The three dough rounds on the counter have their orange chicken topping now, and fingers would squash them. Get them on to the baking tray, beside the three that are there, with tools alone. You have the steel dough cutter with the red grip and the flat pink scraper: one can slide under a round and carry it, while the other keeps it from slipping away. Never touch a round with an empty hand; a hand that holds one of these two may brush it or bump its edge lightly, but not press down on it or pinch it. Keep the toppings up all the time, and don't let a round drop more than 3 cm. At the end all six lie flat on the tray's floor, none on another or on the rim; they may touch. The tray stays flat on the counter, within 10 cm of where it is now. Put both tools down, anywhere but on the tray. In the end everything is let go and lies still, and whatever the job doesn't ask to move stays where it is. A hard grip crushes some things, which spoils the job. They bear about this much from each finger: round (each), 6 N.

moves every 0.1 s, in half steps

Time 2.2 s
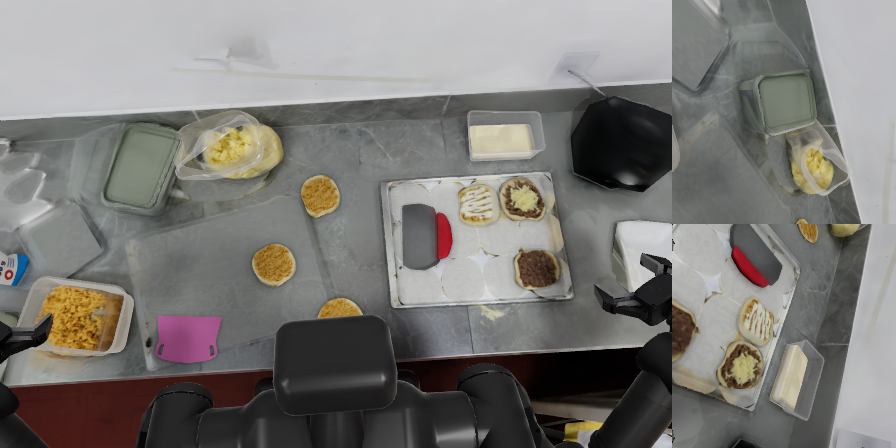C572 R628753310457559568585503552107e605758217 L358748294531557576592501461107e394757203

R491504504501492496500 L507508498497504503500
R481510507502484492500 L514514496496510507500
R458524517504466485493 L529530492490518514500
R441532525507450477493e522470481 L539542488486524519500e500466450
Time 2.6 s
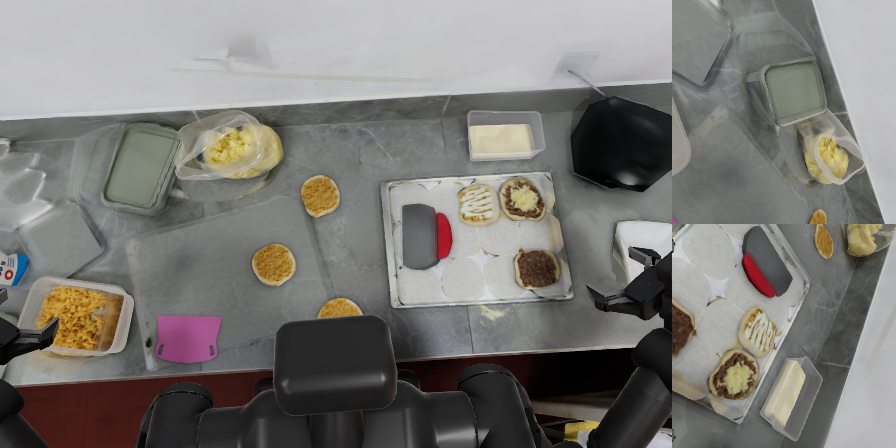C572 R623755313451561562575493566104e606757217 L362752293533562571588507453107e394755200

R429540530508440473488e536456483 L548554485483532524500e496454441
R428548525505438468492 L550562479478534527500
R425548529505438468489 L555566480476536526500
R425544531507438469493e547456532 L558564479478538527500
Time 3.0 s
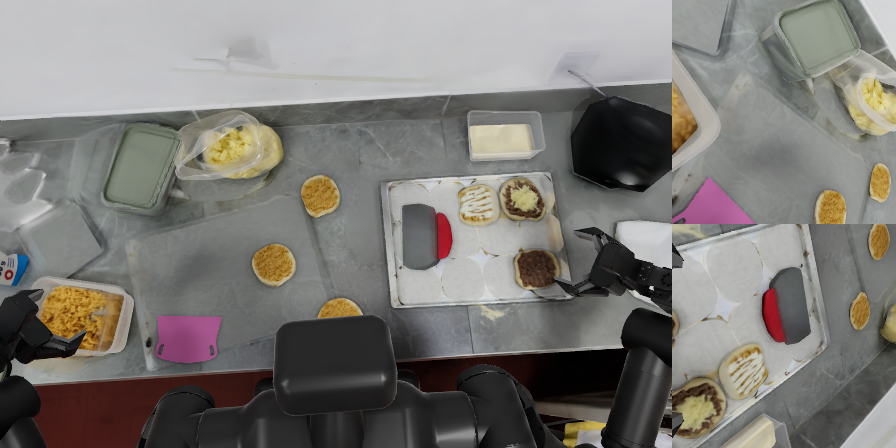C572 R610762318443569545542477588093e612751218 L370761290535575556575514435107e394749192

R426542533507438469490e553446542 L560564480477540529500e485444465
R427546529505436468493 L560564480477538529500e480436469
R427546531507436469489 L561566476475540528500
R426542533509436469493 L560566478478540527500
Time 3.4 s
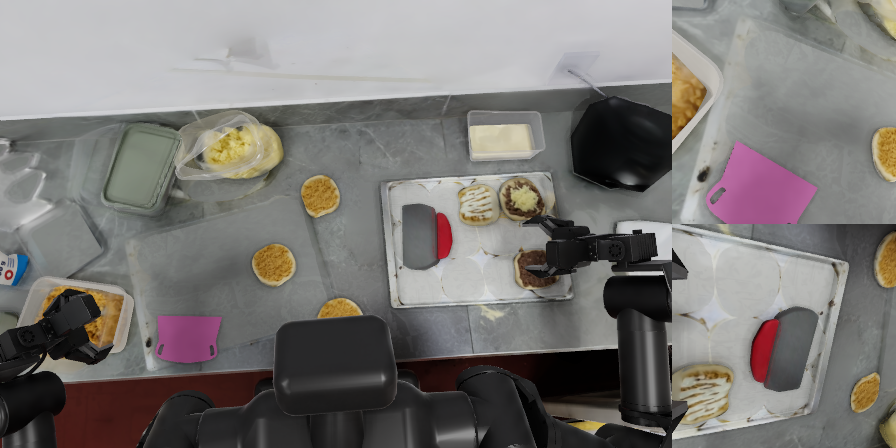C572 R593772326445581522487466593079e622739231 L382775286528590533548516414107e391738187

R428542534507436469489e544422594 L560564480478540527500
R429540532507438467493e540396607 L560564480478538527500
R434534529506444471489 L553564482480536526500
R462524516504462478493 L533540486488522513500e473468515
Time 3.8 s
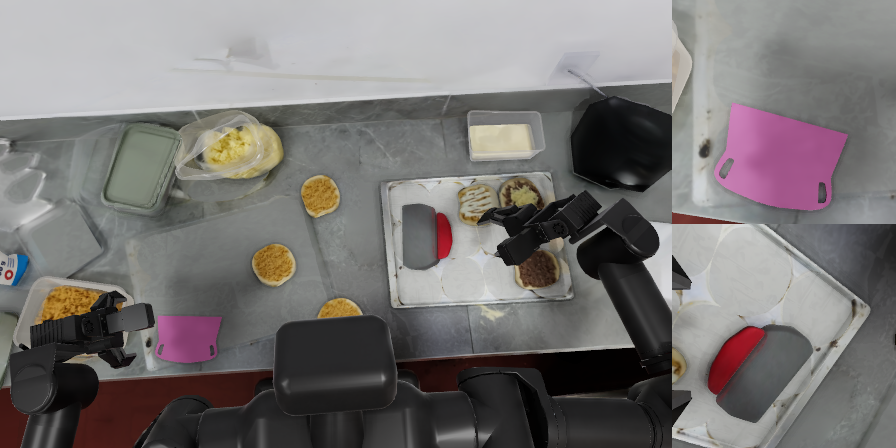C572 R579779332456590507446468578068e628724250 L392787283516597515523512403107e385731189

R475524514504464478495e483522560 L530540488486520513500e471470523
R472516517505470483500e473572544 L517528492491514510500
R438516534511458484494 L525540493491518510500
R432522543513444477494 L518554495489520516500
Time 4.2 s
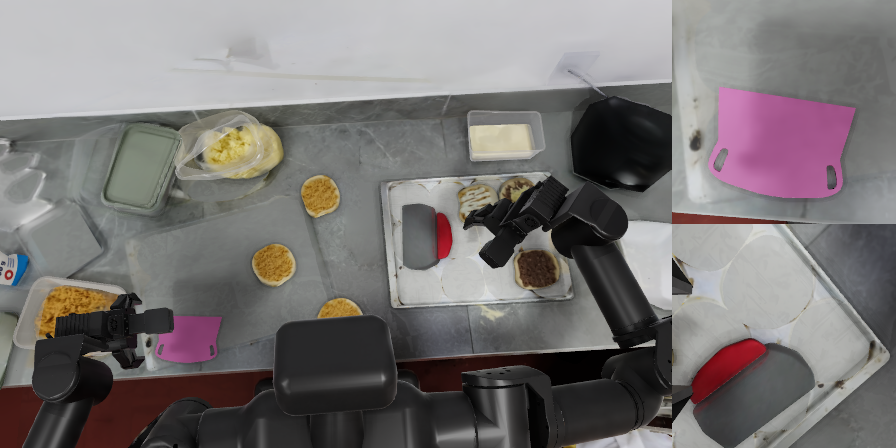C572 R573785334472596499422477558062e623732261 L395794283508599508511507401107e380727194

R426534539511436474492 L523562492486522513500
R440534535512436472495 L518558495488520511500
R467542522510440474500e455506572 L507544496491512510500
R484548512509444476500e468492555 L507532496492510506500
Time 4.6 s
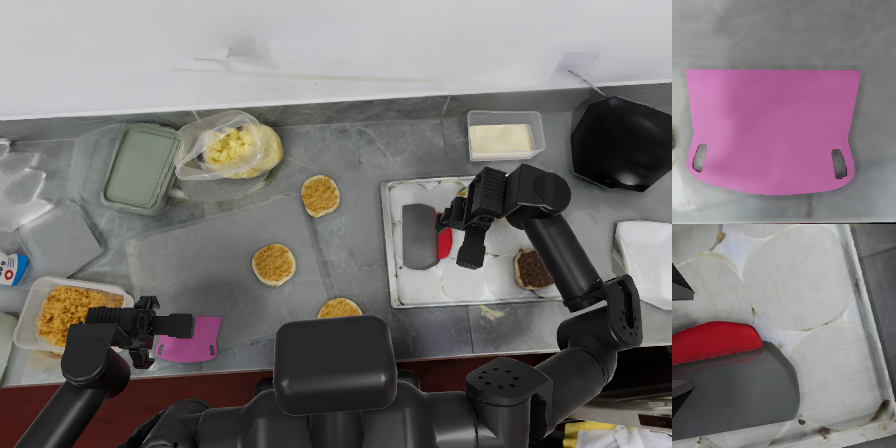C572 R564794339492600498402492517056e611741277 L398804282501600501500501400107e375724203

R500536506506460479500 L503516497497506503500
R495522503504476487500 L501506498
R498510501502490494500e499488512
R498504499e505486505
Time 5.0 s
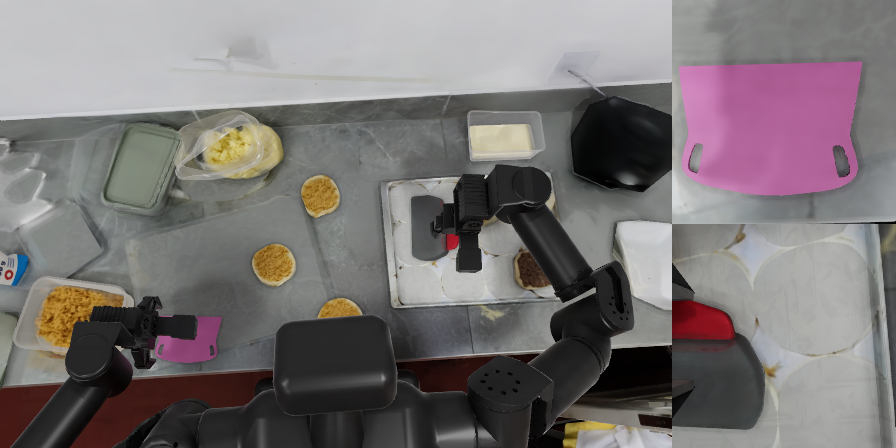C572 R563798339499600500400499501056e608740281 L398805282500600500498500400107e374723204

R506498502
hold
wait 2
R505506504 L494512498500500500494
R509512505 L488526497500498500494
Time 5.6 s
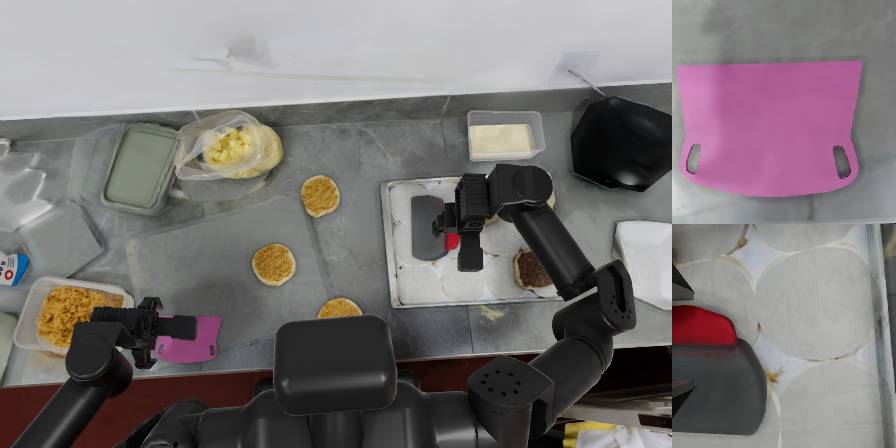C572 R564799340500600500400500502056e609739282 L398806282500600501498501400106e374723204

R514520508500502500491 L487536496498498499495
R518526511500502500491e503488505 L488540497
R514524508500502500492e505486505 L492532500
R513516506 L496526499
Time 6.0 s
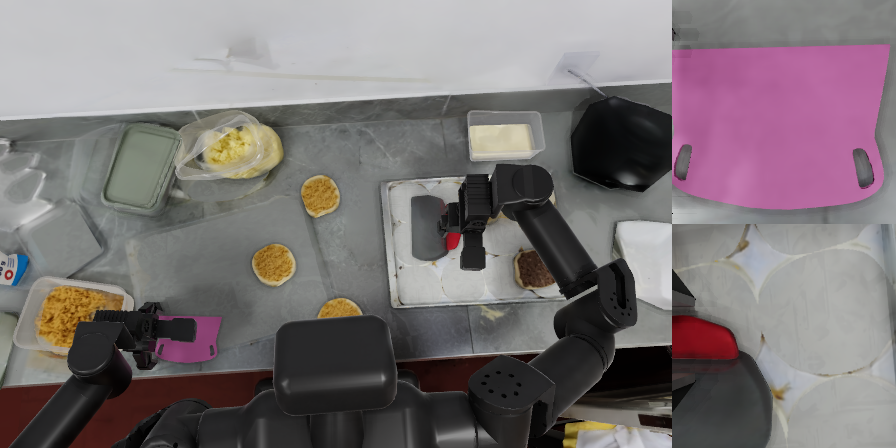C572 R567803342500600500400500503047e609738283 L396813281500600500499500400101e373723206

R505508504 L500514500
L498504499
hold
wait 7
L501502502
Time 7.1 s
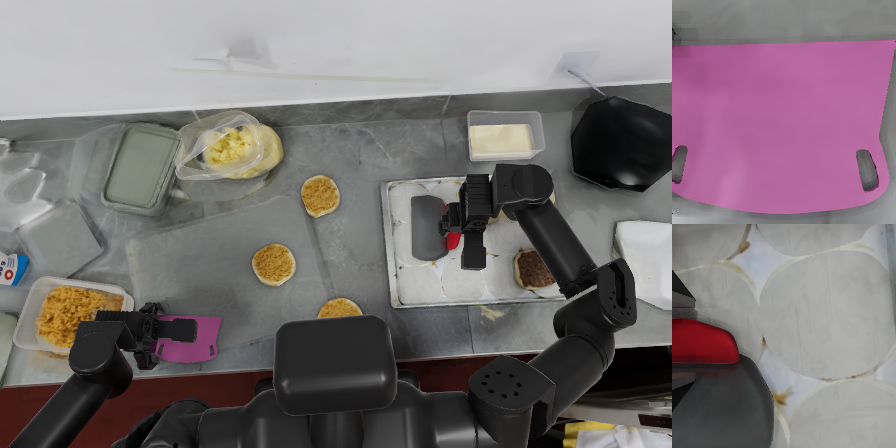C572 R568804342500600500400500503046e609738283 L396815281500600500499500400101e373723207

L503502503
L504504501
L504504501
L504504501
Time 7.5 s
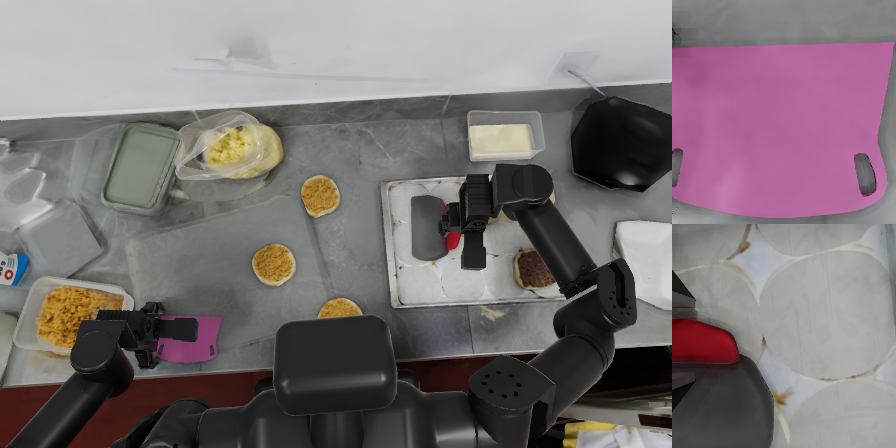C572 R568804342500600500400500503046e609738283 L396815281500600500499500400101e373724208

L502504501
L500504500
L501504498
L501504498
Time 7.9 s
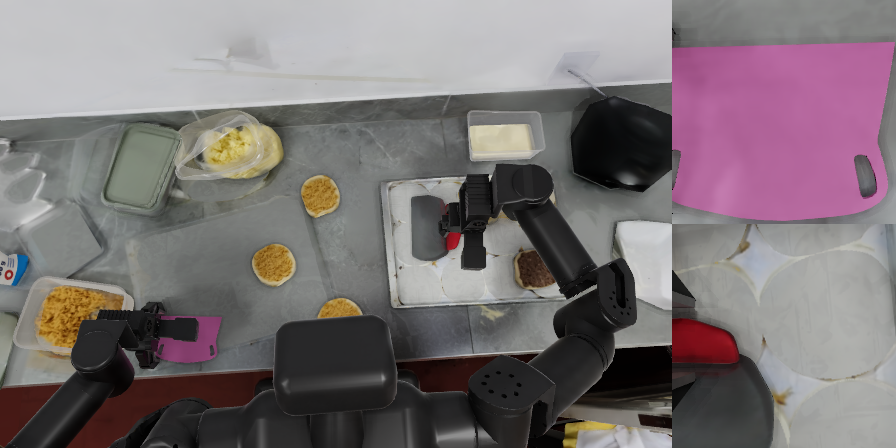C572 R568804342500600500400500503046e609738283 L396816282500600500499500400101e372724208

L501504498
L500506500
L500506500
L500504500
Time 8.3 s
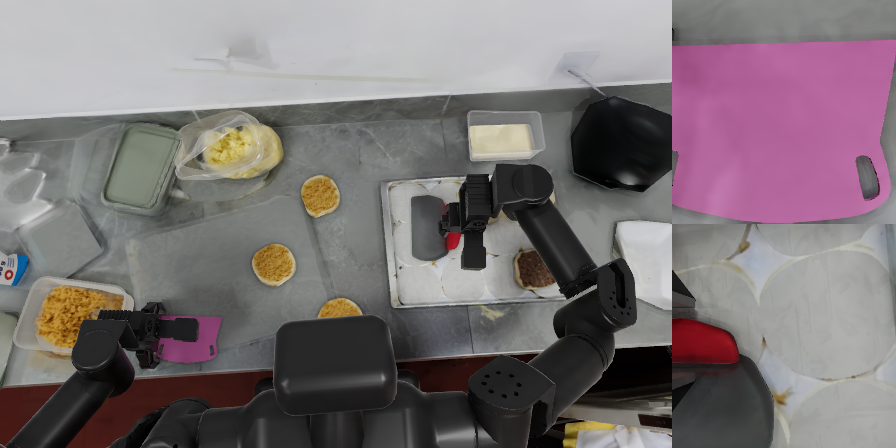C572 R568804342500600500400500503046e609738283 L396816282500600500499500400101e372724209

L502504499
L502504499
L500504500
L500500500
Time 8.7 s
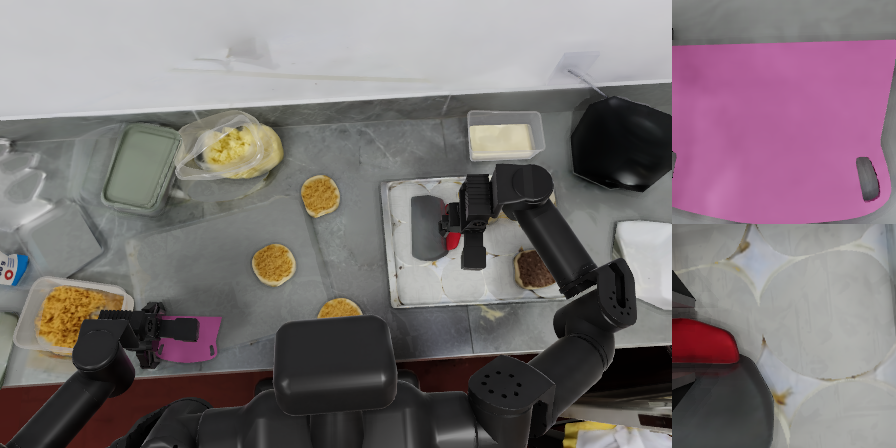C572 R568804342500600500400500503046e609738283 L396817282500600500499500400101e372724209

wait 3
R500514500 L500498500500500500495
R500526500 L501496498500500500495
R499528496 L501494498500500500491
R499524496 L502496499500500500494
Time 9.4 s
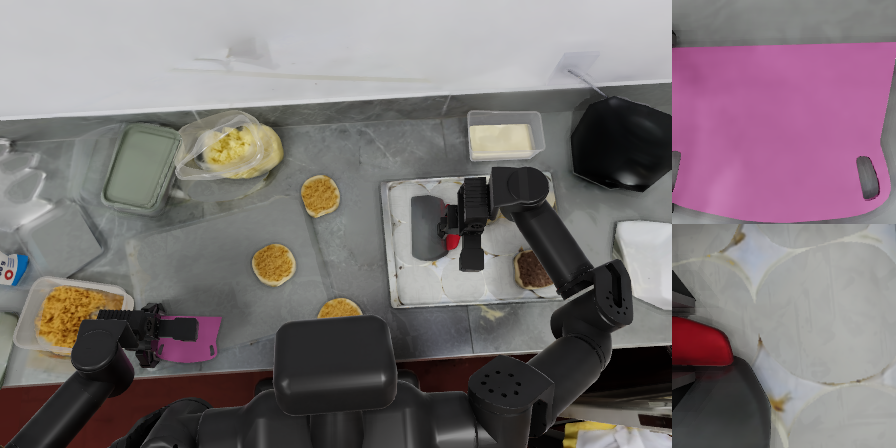C572 R568808342500600500400500503046e608740283 L396816282500600500499500400096e372724208

R501514498500500500460 L502498499500500500490
R500504500500500500460 L501500498500500500491
R502500501500500500465 L501500498500500500492
R502502499500500500466 L501500498500500500492
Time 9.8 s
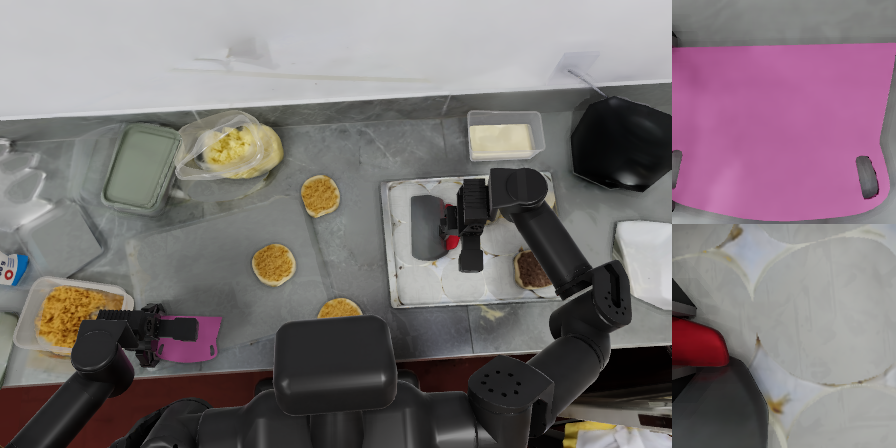C572 R568809342500600500400500502034e607740283 L396816282500600500499500400094e373723208

R502500499500500500466
R502500499
R502502499
R501502498
R501500498
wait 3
L502496492500504500490
L502492486500510500490
L503494468500528500490
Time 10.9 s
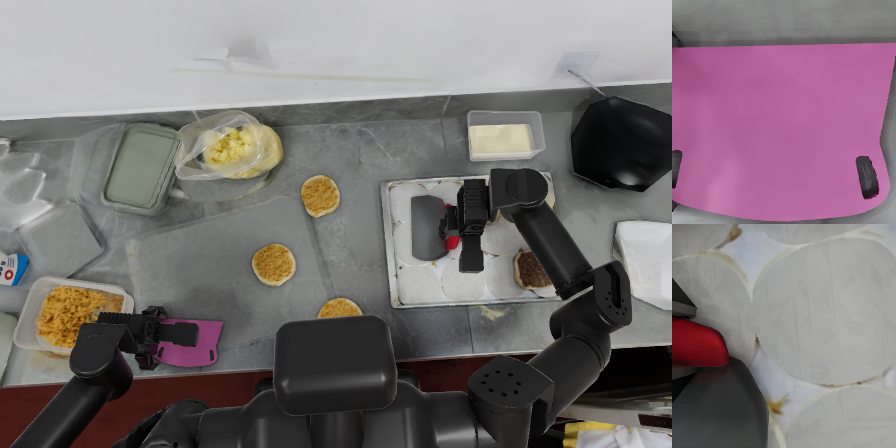C572 R568809342500600501400500502034e608740282 L397815279500600500491500400094e373723205

L503498453500544500490
L500504454498532499490
L495510467498514499490
L496508486500506500514
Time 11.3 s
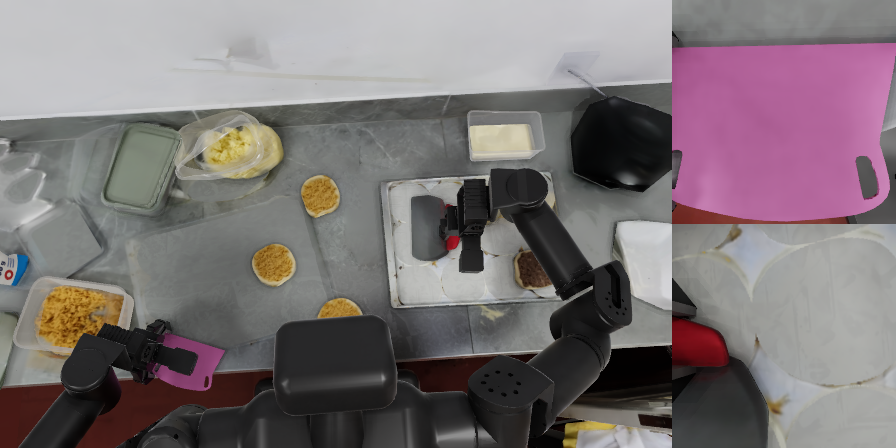C572 R568809342500600501400500502034e608740282 L397815272501600500472500404095e375720200

L497504495499502502510
L498500501499500502508
hold
hold
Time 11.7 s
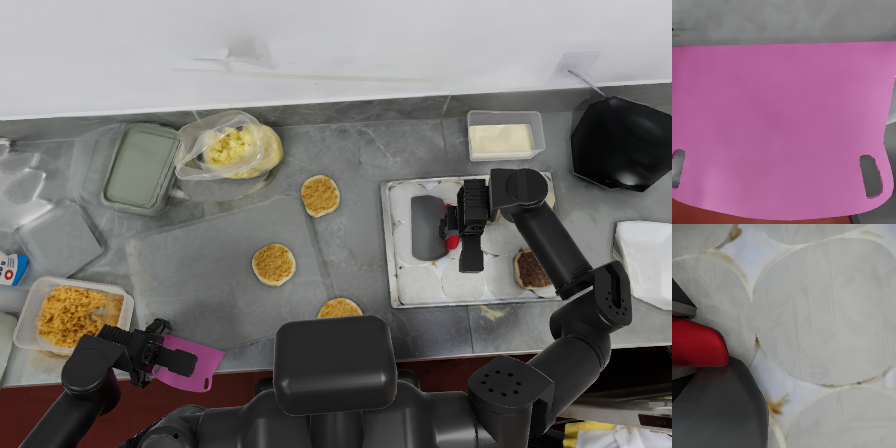C572 R568809342500600501400500502034e608740282 L397816272500600500472500404104e375720199

hold
L500486500
L500472500
L504464495511500497490
L507462490523500494490
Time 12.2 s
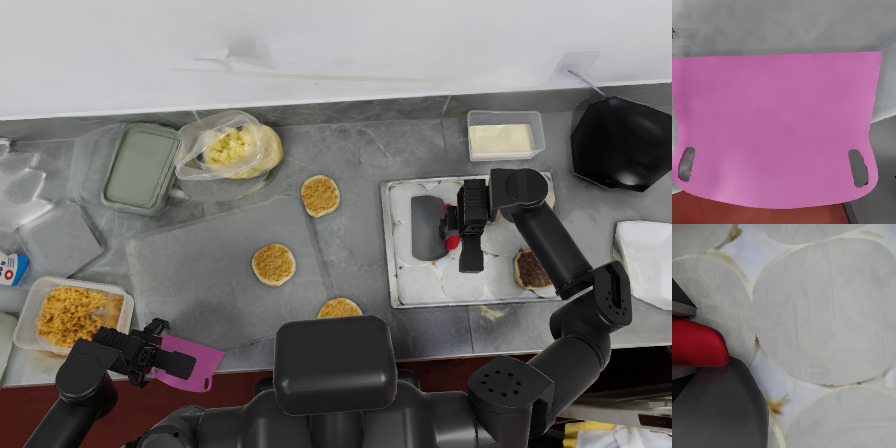C572 R568809342500600500400500502034e608740282 L398810272502600505471505404099e380719192

L514468466543498487470
L519472454561496482476
L522476429569494478460
L521474427571494478471
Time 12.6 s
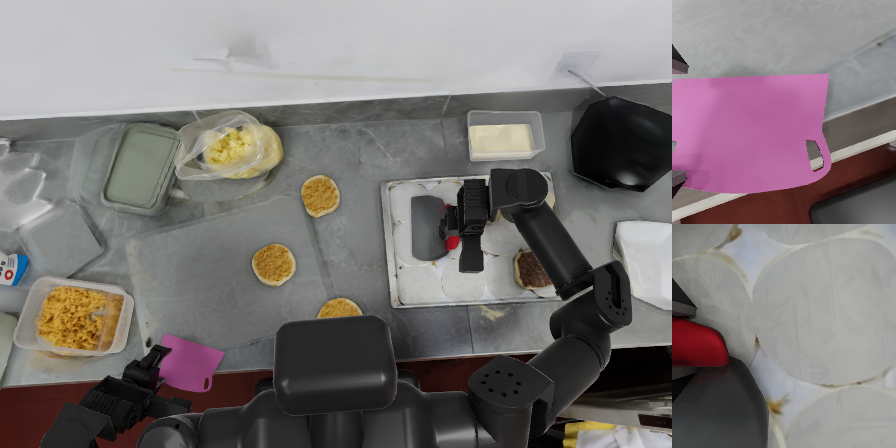C572 R568809342500600500400500502034e608740282 L403804267514589544472546416067e400713170

L515486425571494477463
L516498430574494475477
L513520439576494474485
L512538451580496473495
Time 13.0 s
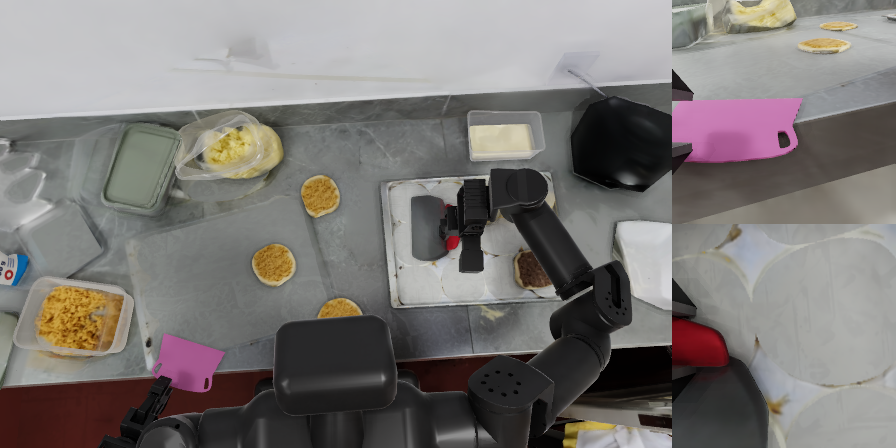C572 R568809342500600500400500502034e608740282 L407803255525548584485588454029e420716161

L509548461579496472500
L509550467576498474500e474614540
L508540479555498480500e468586541
L508532488532502488500
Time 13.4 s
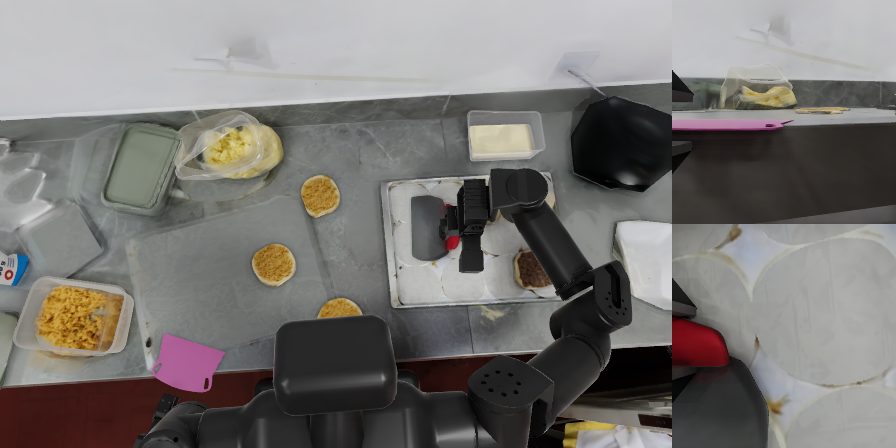C572 R568809342500600500400500502034e608740282 L408809249528504596499600496028e418733166

L503516497514500496500
L499508502
hold
hold
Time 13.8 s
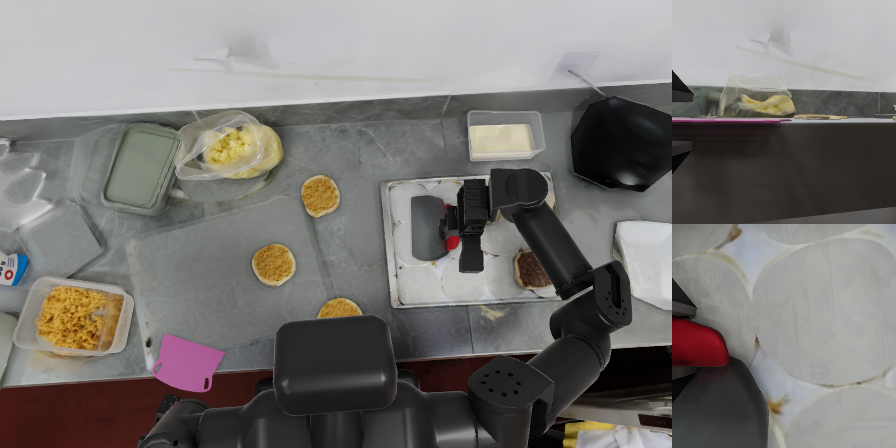C572 R568809342500600500400500502034e608740282 L409811249528500596500600500028e418736168

hold
L502500509500500500489
L506500516500500500489
L507498525500500500487
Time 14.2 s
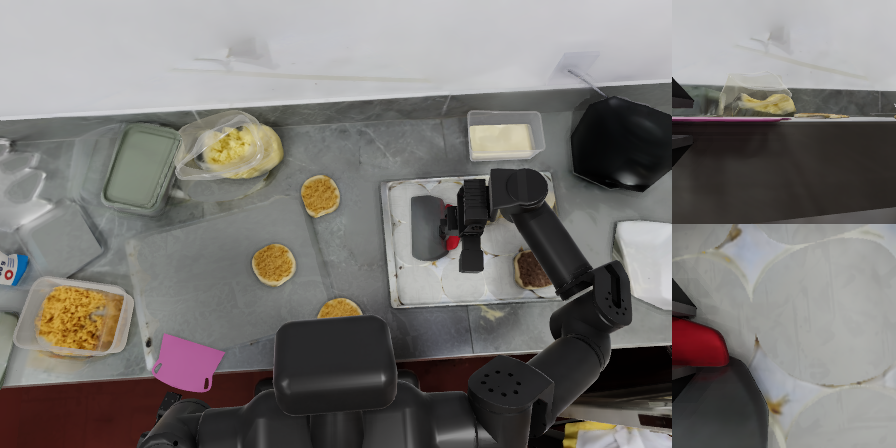C572 R568809342500600500400500502034e608740282 L409811251528500596500600499018e418737168

L509498527500500500493
L509498527502500501495e488502505
L509498527e486500506
L510500524
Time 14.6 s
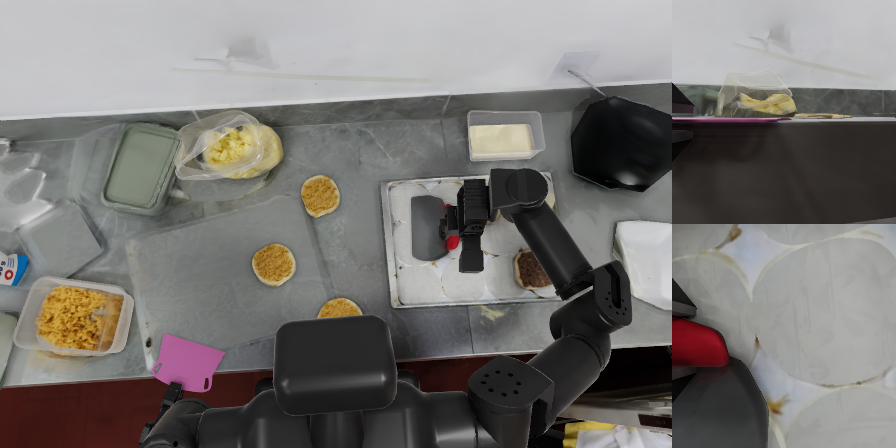C572 R568809342500600500400500502034e608740282 L411811256527500596500600500012e416737169

L509498521
L504498514500500500488
L502498507500500500488
L501500502500500500494
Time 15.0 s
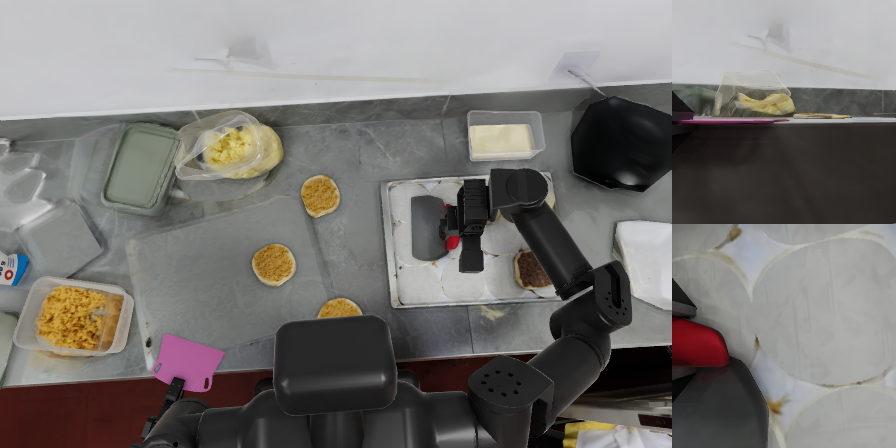C572 R568809342500600500400500502034e608740282 L411811258528500596500600500002e416738169

hold
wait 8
R499490502 L500486500496500501498
R498478501 L501470502491500502498
R494464498 L505454504486506504498
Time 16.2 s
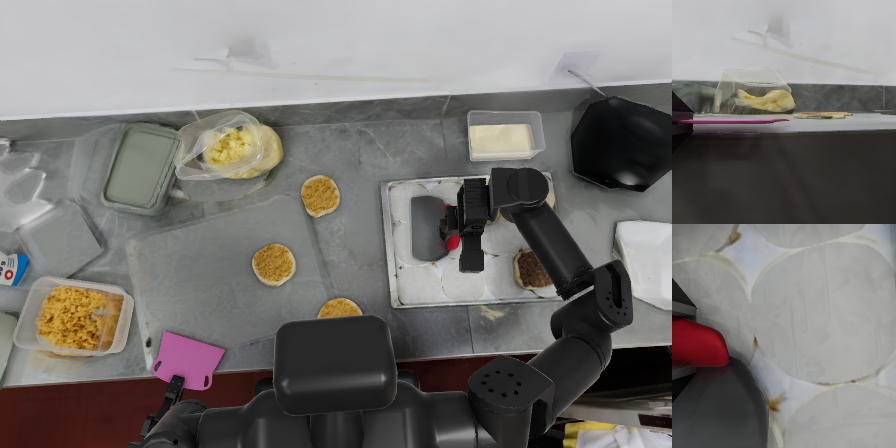C572 R568807341500600500400500502034e608739282 L412808259528505596499600495002e415734167

R493456496501500498490 L510450507483514508498
R488462482502496492490 L520444518480528511498e447422497
R481468472503494490490 L528440525476538512498e428418513
R469472448502490486490 L545442532476548512498
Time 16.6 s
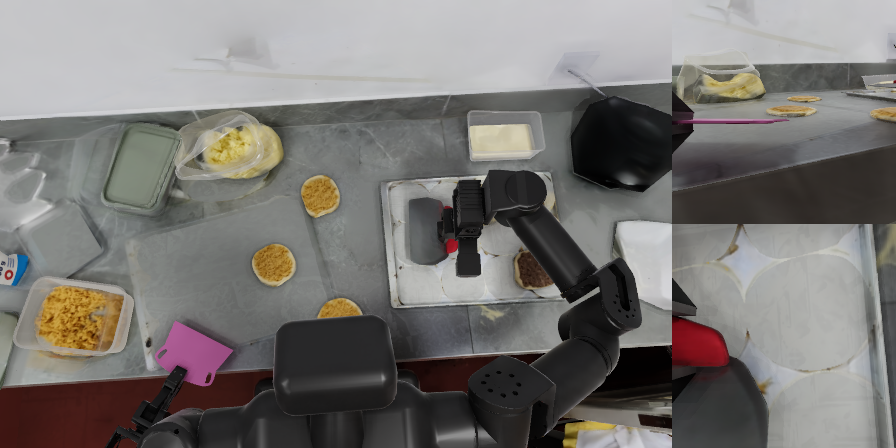C572 R565800336507600501400507500034e611737281 L416798263545523586489597480002e406721168

R463474431504488480490e520480487 L555448532480552513498
R453474416502484478490e517480492 L571462535486554513498
R456468413503482474490 L582472534488556511498
R449468409503482474490 L590480534494554507498
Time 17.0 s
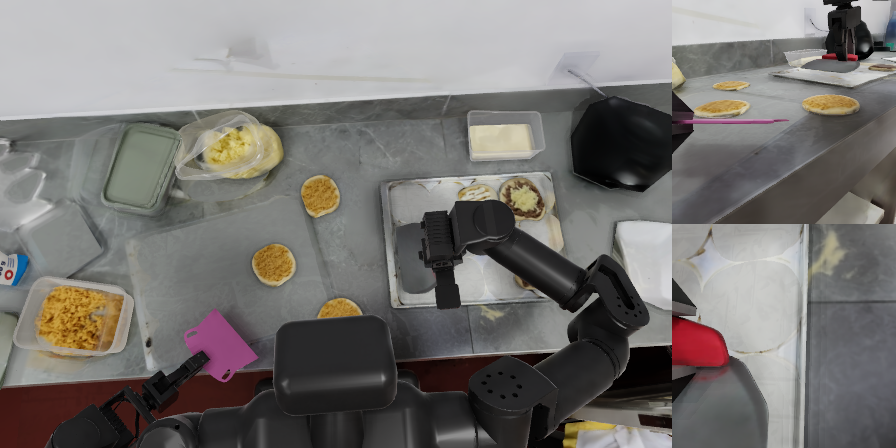C572 R559795322523597503403523492034e613735279 L428792269567536565474593475002e392715176

R443470407503484476490 L596486536498554506498
R451466415505482474490 L598492534498550506498
R455464425507482475490 L598490534497550503498
R461474441506484479490 L589496529498542501498
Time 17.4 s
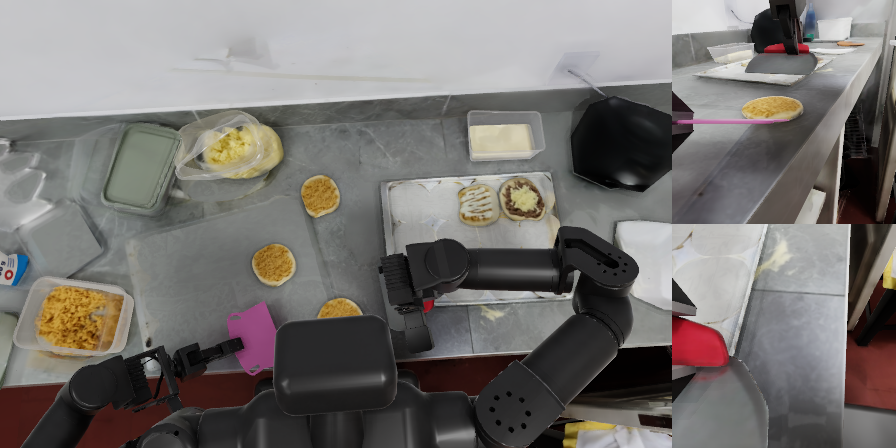C572 R547790301540591507410540483034e607721293 L449791277584541535462591484002e375718200

R465484455505486483490 L580502527499536502498
R467502470503492488490 L566516517499524502498
R468516481502494494490 L554528513501514502498
R474522490e451486532 L539528503500508500498
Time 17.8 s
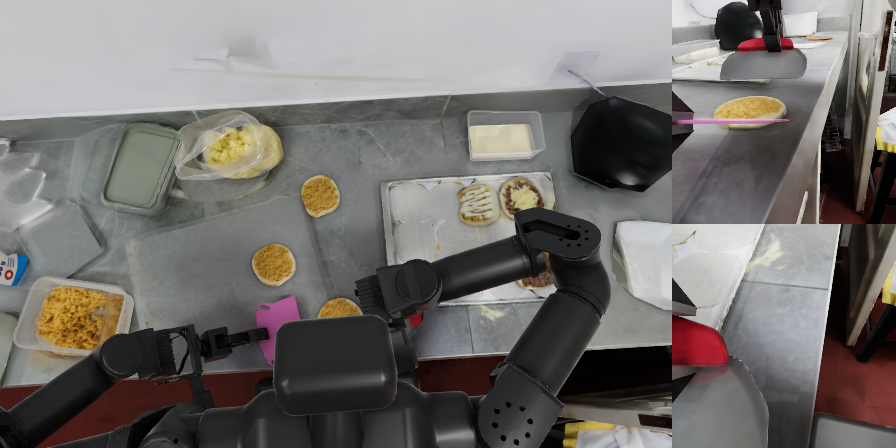C572 R541791296546588511414547480034e596716303 L460794281587543524459590490002e368717222

R479522494e457480527 L526520495498506499498
R491508504 L514510496
R495502505 L505502495
R497500503 L503498497
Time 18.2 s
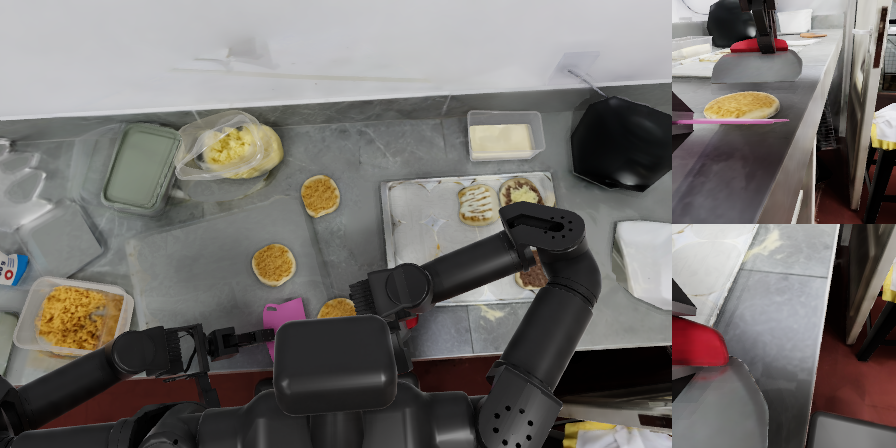C572 R539794295546588511414547479034e591713306 L463797281588543522458590490002e367715231

R497498503
R498498501
R495498503
R496498501
R498498501
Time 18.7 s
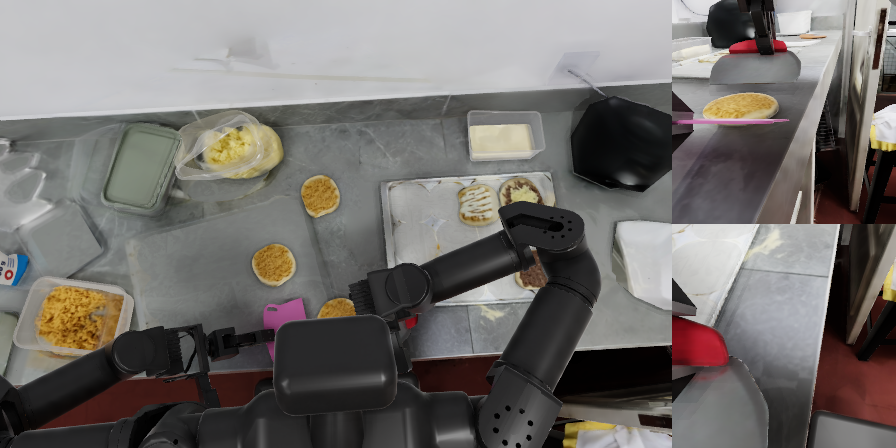C572 R539794295546588511414547479034e590713307 L463797281588543522459590490002e367715232

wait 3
R494508498 L502508501
R490516497 L504516501
R488520497e468486516 L502526499
R490522497e464476519 L502532499
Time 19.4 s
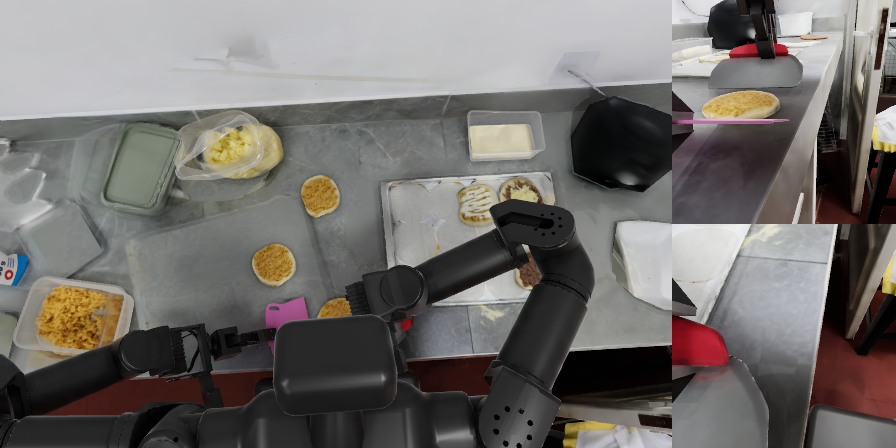C572 R536797294545589510414546479034e587713308 L464799282588542523459591491002e367713239

R497510503 L509528498
R501504502 L516522496
Re478468510 L527512501
Re473458513 L532508503
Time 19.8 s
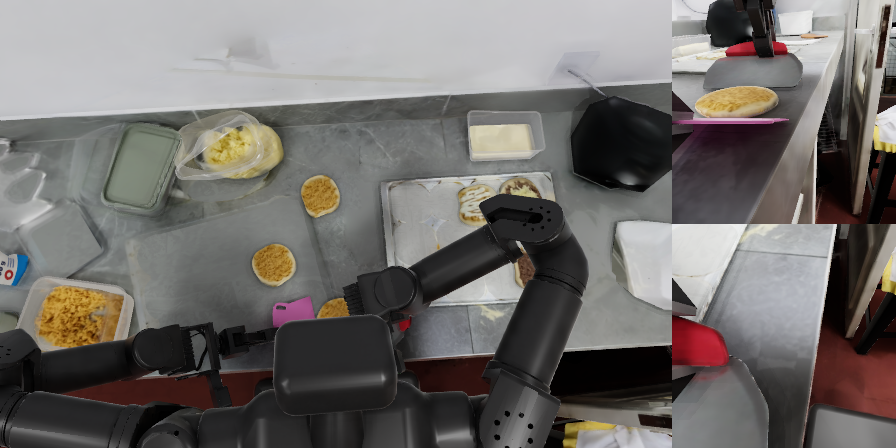C572 R536798294545589510414546479034e583709310 L469802283588541522460591490002e369713250

R505496505 L529508502
L522508502
Re482474505 L510508501
Re481474507 L501506498
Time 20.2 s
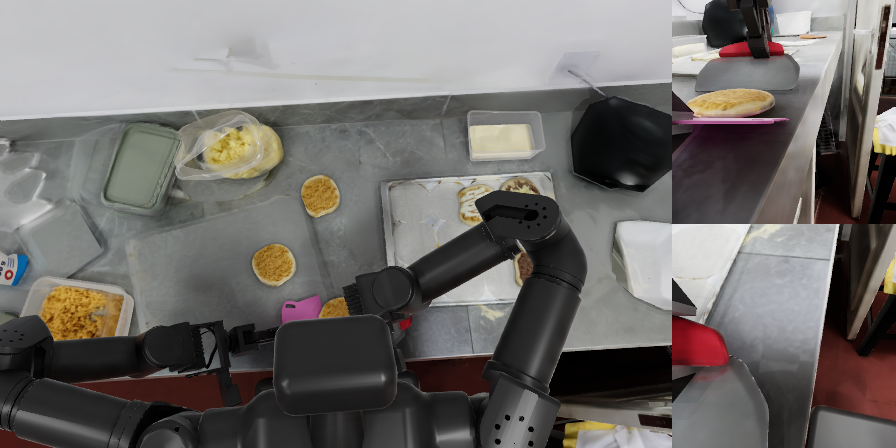C572 R536797295545588511414547479034e582706311 L473802283588541522460591490002e370714255

L497506497
L496506499
L496506499
L496506499
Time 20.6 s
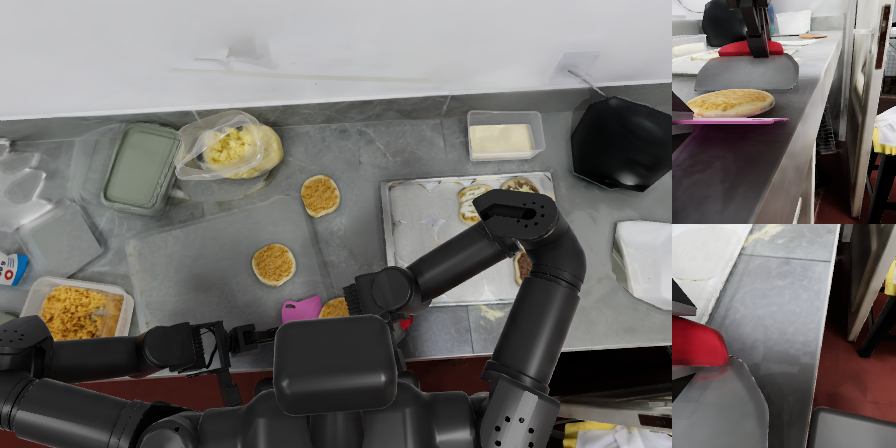C572 R536797295546588511414547479034e581704311 L473802283588541522460591490002e370714255

L496506499
L496506499
L496506499
L496506499
L508506502
L517504505
